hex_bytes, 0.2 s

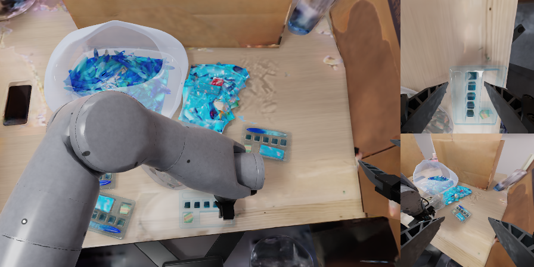R 345 518 193, -39 59 71, 87 -2 49, 82. L 55 822 167, -8 100 -1, 4 0 -100, 70. Camera 848, 0 91 41, 100 0 0

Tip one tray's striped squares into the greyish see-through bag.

8008008008008008000158027FA814800800800297
